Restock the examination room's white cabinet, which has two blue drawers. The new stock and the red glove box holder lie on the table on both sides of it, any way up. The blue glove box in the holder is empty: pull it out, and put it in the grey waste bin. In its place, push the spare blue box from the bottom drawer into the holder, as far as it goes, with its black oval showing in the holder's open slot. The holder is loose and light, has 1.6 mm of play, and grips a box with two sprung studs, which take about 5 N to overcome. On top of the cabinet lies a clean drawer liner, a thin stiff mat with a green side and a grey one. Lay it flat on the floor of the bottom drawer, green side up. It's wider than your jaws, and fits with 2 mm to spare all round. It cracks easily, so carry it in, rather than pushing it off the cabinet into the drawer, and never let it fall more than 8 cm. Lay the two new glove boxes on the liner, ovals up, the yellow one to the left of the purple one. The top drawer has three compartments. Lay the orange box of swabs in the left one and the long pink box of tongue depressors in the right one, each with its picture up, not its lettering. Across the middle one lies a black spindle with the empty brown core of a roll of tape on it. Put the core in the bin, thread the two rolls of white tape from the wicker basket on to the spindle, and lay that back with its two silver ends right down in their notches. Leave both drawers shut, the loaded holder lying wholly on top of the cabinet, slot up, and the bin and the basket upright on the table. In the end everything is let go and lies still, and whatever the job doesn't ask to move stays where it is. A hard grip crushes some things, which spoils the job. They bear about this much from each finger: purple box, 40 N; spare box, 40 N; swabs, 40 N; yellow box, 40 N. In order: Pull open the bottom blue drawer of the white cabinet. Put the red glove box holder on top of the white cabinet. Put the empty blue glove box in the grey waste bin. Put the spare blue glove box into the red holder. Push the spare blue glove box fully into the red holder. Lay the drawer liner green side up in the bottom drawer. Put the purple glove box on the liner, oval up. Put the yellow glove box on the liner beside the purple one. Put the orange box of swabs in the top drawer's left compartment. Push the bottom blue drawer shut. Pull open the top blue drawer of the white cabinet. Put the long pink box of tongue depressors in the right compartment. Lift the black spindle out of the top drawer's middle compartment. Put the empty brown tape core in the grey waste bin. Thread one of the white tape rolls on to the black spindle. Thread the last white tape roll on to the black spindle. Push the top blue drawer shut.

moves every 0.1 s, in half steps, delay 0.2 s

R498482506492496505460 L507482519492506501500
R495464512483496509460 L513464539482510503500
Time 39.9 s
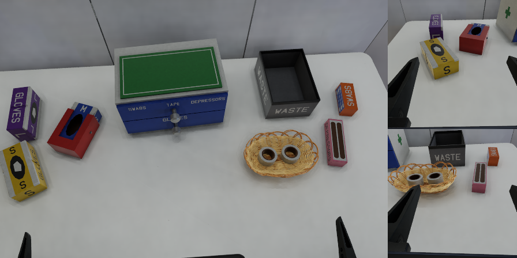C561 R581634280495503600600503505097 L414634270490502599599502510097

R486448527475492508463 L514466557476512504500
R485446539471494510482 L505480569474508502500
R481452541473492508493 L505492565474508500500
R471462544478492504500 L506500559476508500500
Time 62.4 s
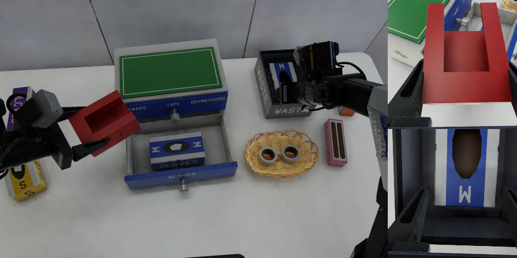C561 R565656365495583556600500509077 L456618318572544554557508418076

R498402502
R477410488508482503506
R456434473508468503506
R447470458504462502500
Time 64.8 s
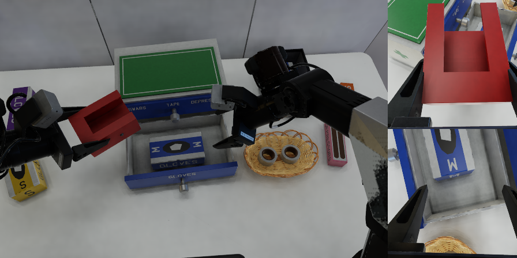C561 R512642328435576504504499600082 L456618318572544554557508418076

R478506494498482502500
R482508497498486500500
R484504497500490502500
R486504497500490502500
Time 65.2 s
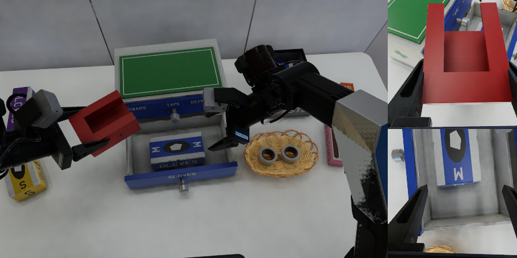C561 R509643328434575496494500600082 L456618318572544554557508418076

R486504495500488502500
R484504497498488502500
R490504497498492500500
R496502500
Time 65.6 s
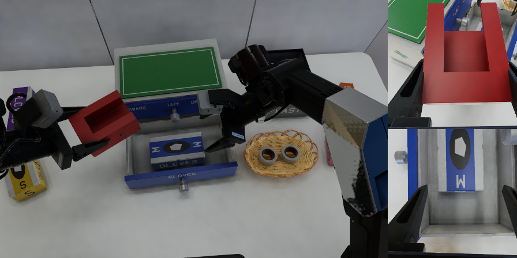C561 R506643327434574491486500599082 L456618318572544554557508418076

hold
hold
hold
hold
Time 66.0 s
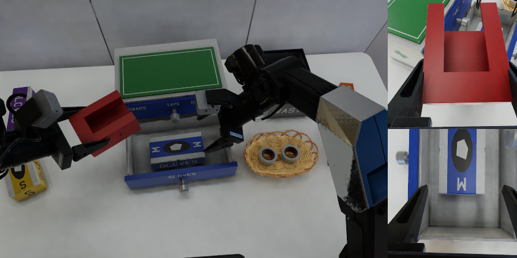C561 R506644327434574490485500599082 L456618318572544554557508418076

R496520498
R492542497
R490560493
R488568493
R490558493
R494546494
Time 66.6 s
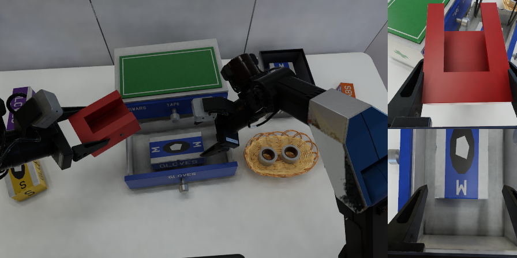C561 R503653327433574490485499599082 L456618318572544554557508418076

R496534496
R498530498
R500520498500500500474
R502510498500502500474
